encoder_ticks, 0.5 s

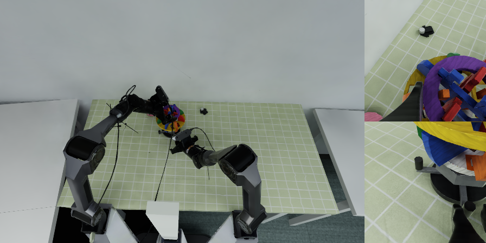R joints 41 114 -44 10 -34 -6, 369 -14 42, 71 47 -53, 55 -83 0, 22. L joints -19 110 -87 -49 42 72, 439 27 172, 35 -65 -67, -88 -48 0, 89. Camera -128 -32 944, 55 0 -83, 3 -100 2
2515,3347,1542,2163,1662,1985,22,1829,3297,1061,1489,2523,2864,89

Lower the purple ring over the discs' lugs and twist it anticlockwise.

2507,3381,1506,2149,1663,1993,23,1828,3297,1061,1489,2523,2864,48
